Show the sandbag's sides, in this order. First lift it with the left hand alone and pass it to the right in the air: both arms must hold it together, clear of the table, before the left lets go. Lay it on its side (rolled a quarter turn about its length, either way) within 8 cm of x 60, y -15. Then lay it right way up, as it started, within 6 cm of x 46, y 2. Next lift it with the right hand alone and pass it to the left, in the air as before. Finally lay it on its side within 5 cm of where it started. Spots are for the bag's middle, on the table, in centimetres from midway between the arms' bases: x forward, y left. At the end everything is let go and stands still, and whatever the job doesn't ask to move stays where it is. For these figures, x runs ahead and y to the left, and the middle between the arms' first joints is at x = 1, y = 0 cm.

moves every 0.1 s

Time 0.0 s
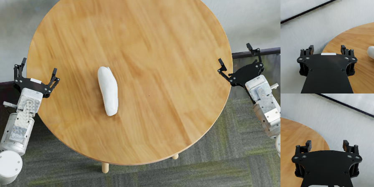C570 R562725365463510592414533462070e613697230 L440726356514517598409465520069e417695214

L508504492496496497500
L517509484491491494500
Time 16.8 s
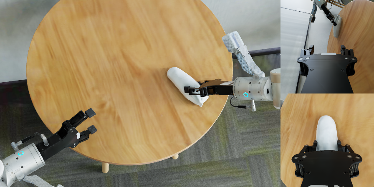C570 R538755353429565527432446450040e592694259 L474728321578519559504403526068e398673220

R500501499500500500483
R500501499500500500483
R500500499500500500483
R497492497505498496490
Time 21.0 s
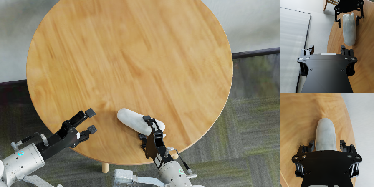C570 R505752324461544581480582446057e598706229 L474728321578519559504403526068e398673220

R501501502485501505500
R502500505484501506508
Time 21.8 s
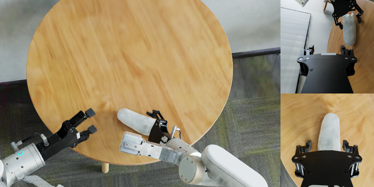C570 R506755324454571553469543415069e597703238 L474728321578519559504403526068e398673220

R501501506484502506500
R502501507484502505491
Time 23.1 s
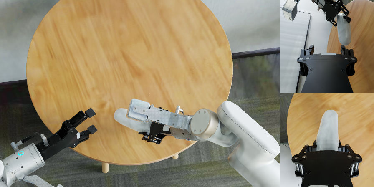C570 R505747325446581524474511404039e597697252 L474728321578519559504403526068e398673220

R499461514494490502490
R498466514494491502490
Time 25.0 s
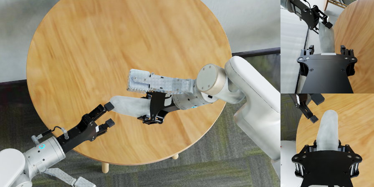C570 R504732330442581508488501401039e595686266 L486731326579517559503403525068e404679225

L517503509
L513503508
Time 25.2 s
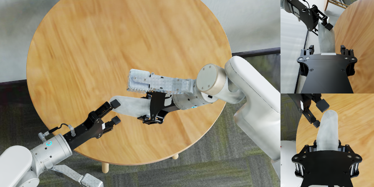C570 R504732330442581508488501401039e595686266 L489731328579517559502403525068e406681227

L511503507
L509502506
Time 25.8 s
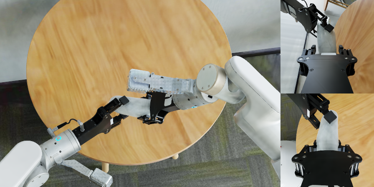C570 R504732330442581508488501401039e595686266 L494732331578517560503403524058e409683230

L506502504
L504501503
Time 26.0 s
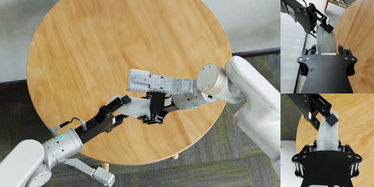C570 R504732330442581508488501401039e595686266 L495732332579517559503403524057e410684230

L501500502500500500461
L499500501500500500461
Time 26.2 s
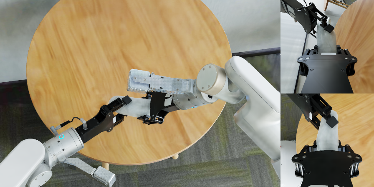C570 R504732330442581508488501401039e595686266 L495732332579517560503403524042e410684231

L500500500500500500473
L500501500500500501481
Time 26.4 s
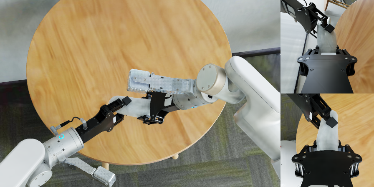C570 R504732330442581508488501401039e595686266 L495732332579517560503403524038e410684231

L500501500500500501481
L499501500500500500481
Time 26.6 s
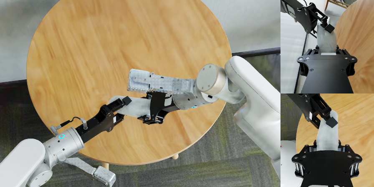C570 R504732330442581508488501401039e595686266 L495732332578517560503403524038e410684231

hold
hold
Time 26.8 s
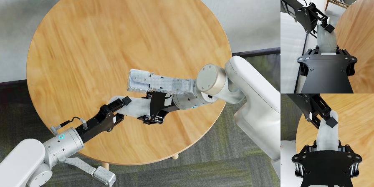C570 R504732330442581508488501401039e595686266 L495732332579517560503403524038e410684231

hold
hold
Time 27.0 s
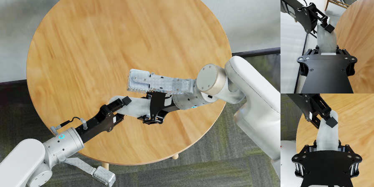C570 R504732330442581508488501401039e595686266 L495732332579517560502403524038e410684231

R500500500500500500531
R501499500500500500532
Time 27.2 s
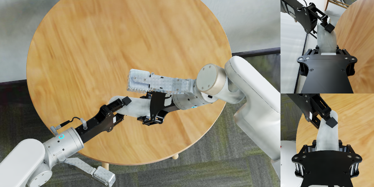C570 R504732330442581508489501401053e595686266 L495732332579517560503403524038e410684231

R502497500500500500525
R504496500500500500508
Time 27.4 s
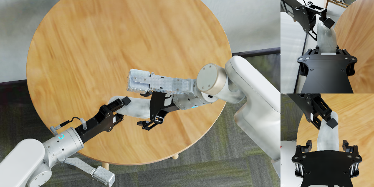C570 R504731330441581507489501401069e596686266 L495732332578517560503403524038e410684231

R513486499 L496503504493497499490
R521476498e524483503 L491507509487494498490
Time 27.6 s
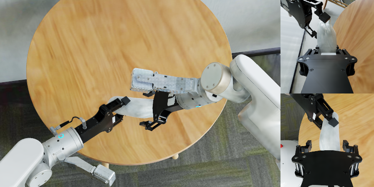C570 R506728329441580506489500401069e598684266 L494734333577520560501405531038e410684231

R517482501e520483504 L493502507492496498490
R521486502 L494501506493496498490
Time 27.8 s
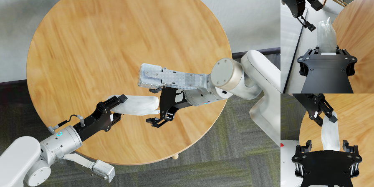C570 R510724329441580507489501401069e603681267 L493735334576523561499407537038e410684231

R525483498 L493504508489495497490
R528480500 L493503508489495498490
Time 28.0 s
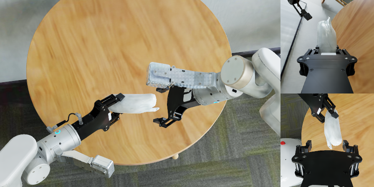C570 R514720329441581507489501401069e606679266 L491736335574527562495410544038e410683231

R531486501 L491504509488494497490
R535491501e527480493 L490504511485493496490
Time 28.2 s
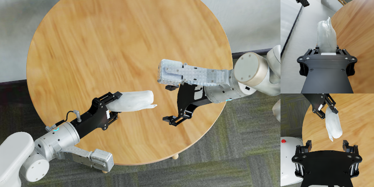C570 R520717328441580507489500401069e611677265 L489738337572531562491416553038e410683231

R533498503e525481494 L489506512484492497490
R530504505 L490505512484492497490
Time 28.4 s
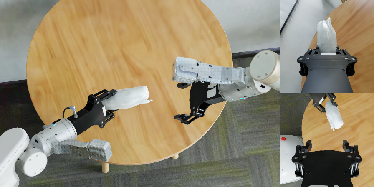C570 R526717329441580507489501401069e615673264 L487740339569537562486423562038e410683232

R516505502 L491505511484492496490
R507504500 L491505512484492496490
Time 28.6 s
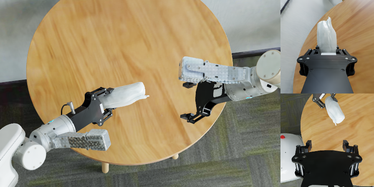C570 R529718330441581508489501401069e617672263 L485742340567543561479432570038e410683233

R502502500e504492502 L491506511484492496490
Re505491502 L491506511484492496490
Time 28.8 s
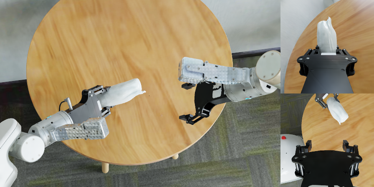C570 R528718329441580507489501401069e617671263 L483744342565548559473442577038e411683234

R504502502 L491507511484492496490
R502502501 L492507511484492496490
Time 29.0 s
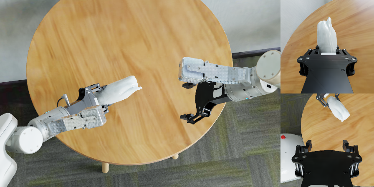C570 R528718330441581507489501401069e618670264 L481746344563553557467452582038e412683236

R502501501 L493508510484493496490
R502501501 L493509510484493496490
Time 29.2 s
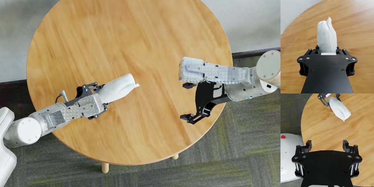C570 R529718330441581507489501401069e618670264 L479748345562558553462464585038e414683238

L494510509484492496490
Re503492502 L495511508484492497490
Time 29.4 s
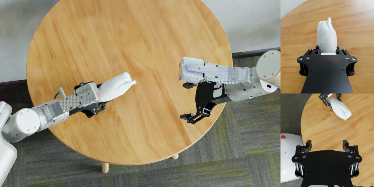C570 R528718330441580507489501401069e618670264 L478751346561563549456475586038e416683241

Re504491502 L498506505491495498490
R503501501 L499504505492496498490
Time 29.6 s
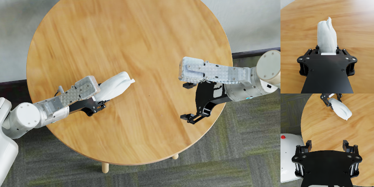C570 R529718330441581507489501401069e619668264 L477752347560565547453482586038e417683243

L499507503490495497490
L500506504491495497490
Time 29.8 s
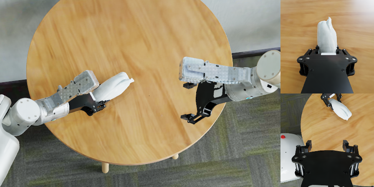C570 R529718330441581507489501401069e619668264 L477754347560567544450489586038e419683244

L500504502494497498490
L500503502495498499490
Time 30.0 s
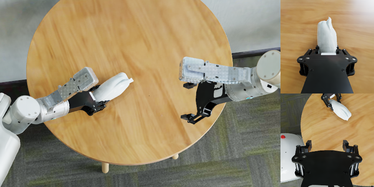C570 R529718330441581507489501401069e619668264 L476755347560568542448493585038e420683245

L500505502495497499490
L501505502495497498490
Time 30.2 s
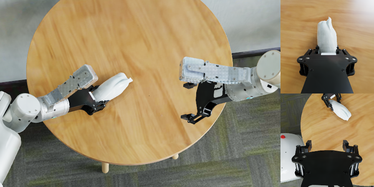C570 R529718330441581507489501401069e619668264 L476757347560569541446497584038e421683246

Re502494502 L502505500495498498490
Re502493502 L501502501497499499532
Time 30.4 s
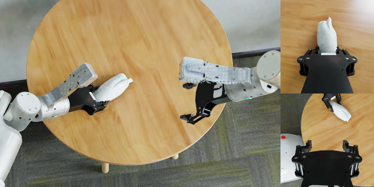C570 R529718330441581507489501401069e619667264 L476758347560570539445500584040e422683247

L501500501499499500532
L501499501500499500526
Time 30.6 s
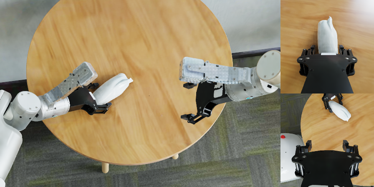C570 R529718330441581507489501401069e619666265 L477758348559570539445500583064e422683247

L501499500501500500508
hold
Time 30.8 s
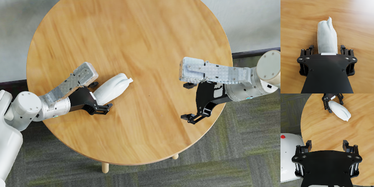C570 R529718330441581507489501401069e619666265 L477758347559570540445500583068e422683247

hold
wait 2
L497487499
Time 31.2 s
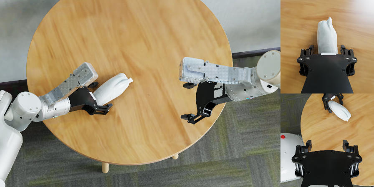C570 R529718330441581507489501401069e619666265 L476757347559570540445500583068e421683247

L494475497
L485465495
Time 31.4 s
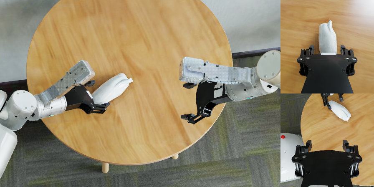C570 R529718330441581507489501401069e619666265 L474751346559570540445499583068e418682245

L479463491
L474467490
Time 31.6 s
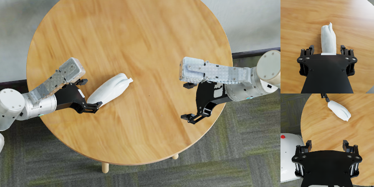C570 R529718330441581507489501401069e619666265 L470744344559570540445499583068e412679242

L476472489
L479478490
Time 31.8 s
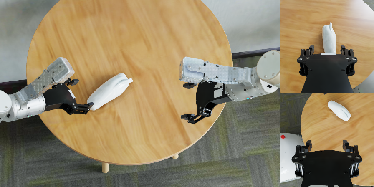C570 R529718330442581507489501401069e619666265 L465739342559570540445499583068e408676238

L481481492
L490489495
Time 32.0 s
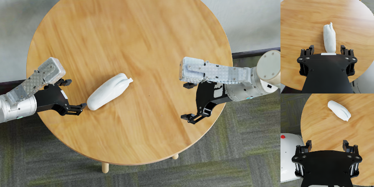C570 R529718330442581507489501401069e619666265 L461736341559570540445499583068e406675237

L497496499
hold
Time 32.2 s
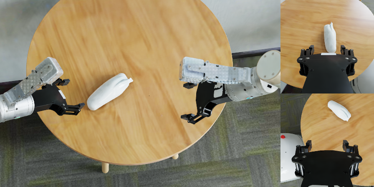C570 R529718330442581507489501401069e619666265 L461735340559570540445499583068e405674236

hold
hold
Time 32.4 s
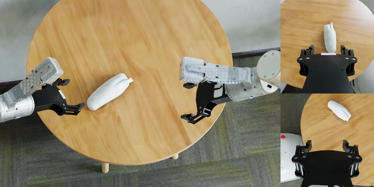C570 R529718330442581507489501401069e619666265 L461735340559570540445499583068e405674236

hold
hold
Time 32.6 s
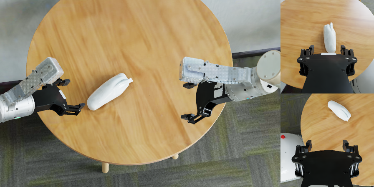C570 R529718330442581507489501401069e619666265 L461735340559570540445499583068e405674236

hold
hold
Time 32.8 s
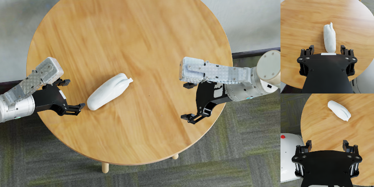C570 R529718330442581507489501401069e619666265 L461735340559570540445499583068e405674236

hold
hold
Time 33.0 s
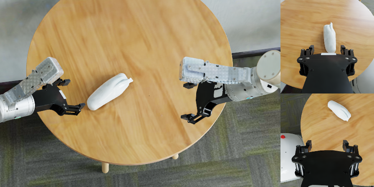C570 R529718330442581507489501401069e619666265 L461735340559570540445499583068e405674236

hold
hold
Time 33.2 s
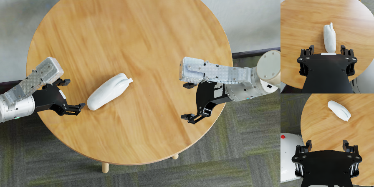C570 R529718330442581507489501401069e619666265 L461735340559570540445499583068e405674236

done
